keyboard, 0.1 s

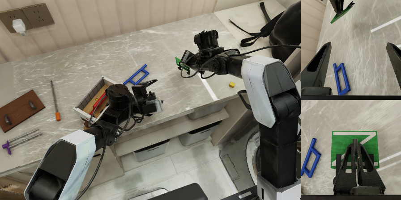R 140 601 540, -33 71 62, 85 51 -13, 6. L 23 581 386, 70 27 66, 28 75 -60, 79. Camera 675, 0 85 52, 100 0 0

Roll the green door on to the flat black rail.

R> a7 s13 k2 e2 j3 x6 L> x1
